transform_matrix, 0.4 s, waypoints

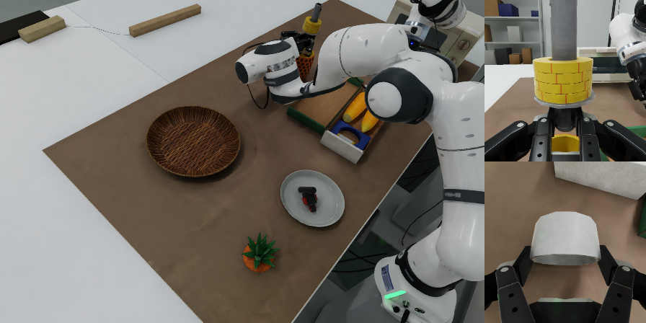R 393 -229 42, -24 56 -79, 92 39 0, 73. L 693 -13 166, -5 -100 0, -100 5 0, 24. Camera 237 973 761, 33 -52 -79, -74 -66 13
right matrix: -0.312 0.920 -0.238 0.393 0.729 0.393 0.560 -0.229 0.609 0.001 -0.793 0.042; gripper: 0.073
left matrix: 0.002 -0.999 -0.048 0.693 -0.001 0.048 -0.999 -0.013 1.000 0.002 0.000 0.166; gripper: 0.024

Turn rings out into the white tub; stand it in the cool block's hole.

right matrix: -0.308 0.921 -0.237 0.390 0.735 0.389 0.556 -0.233 0.604 -0.003 -0.797 0.086; gripper: 0.034
left matrix: 0.063 -0.997 -0.039 0.684 0.008 0.039 -0.999 -0.018 0.998 0.063 0.010 0.189; gripper: 0.000
